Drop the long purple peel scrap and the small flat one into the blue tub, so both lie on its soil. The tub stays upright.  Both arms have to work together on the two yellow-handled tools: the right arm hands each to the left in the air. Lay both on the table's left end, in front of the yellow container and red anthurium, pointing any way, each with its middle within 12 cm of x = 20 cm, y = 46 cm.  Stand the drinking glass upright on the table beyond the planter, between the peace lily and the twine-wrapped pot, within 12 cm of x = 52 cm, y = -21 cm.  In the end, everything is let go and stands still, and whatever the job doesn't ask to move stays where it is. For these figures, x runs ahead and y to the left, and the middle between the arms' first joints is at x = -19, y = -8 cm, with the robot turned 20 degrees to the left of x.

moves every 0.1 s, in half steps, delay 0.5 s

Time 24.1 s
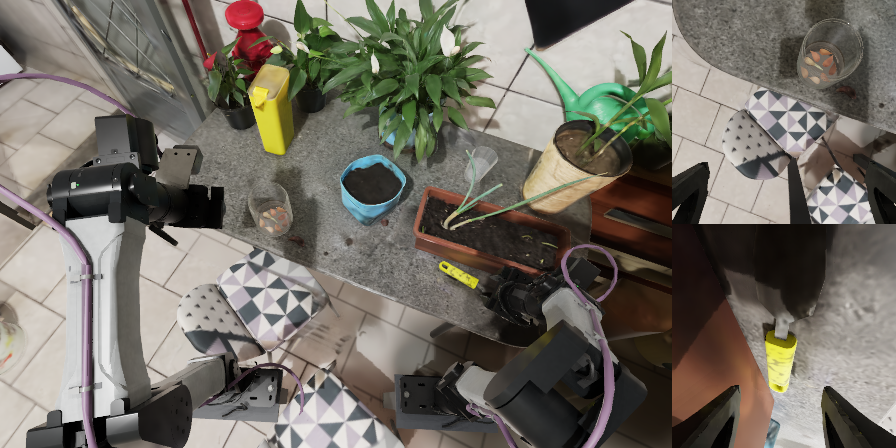C562 R588690312482587546450532419047 L434629329503589546600499495090

R490506498
R491506496
R495504496
R497502497
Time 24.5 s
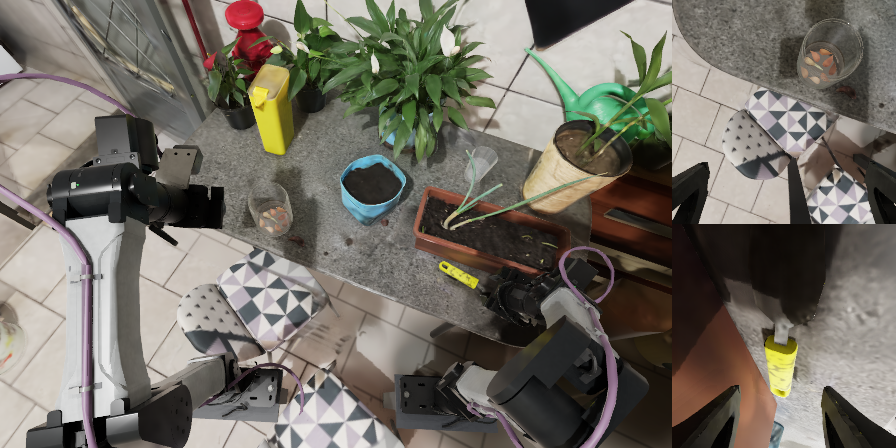C562 R589691312481587546449532420047 L434629329503589546600499495090

R497502497
hold
hold
R498506499
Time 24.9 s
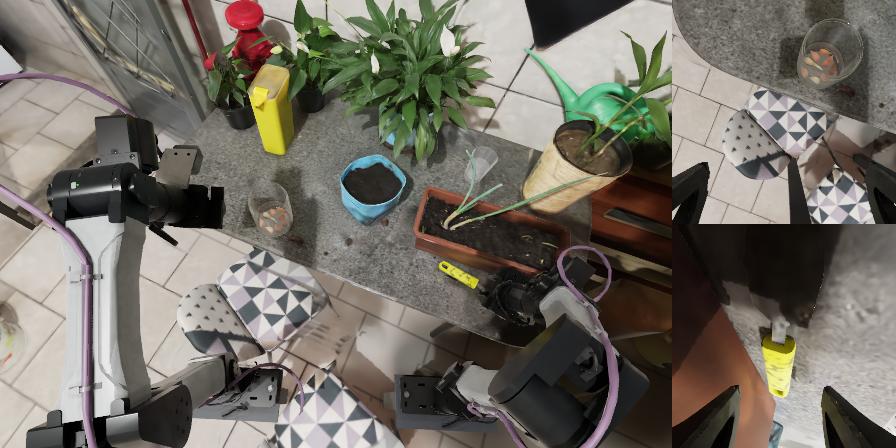C562 R588692312480587546448530420047 L434629329503589546600499495090

R497512501498502499500
R494526509496504499500
R497536514494506498500
R502528516496506494500
R510524519499506493500
R513518520501506492500
R513520520500504494500
R511518515502504494500
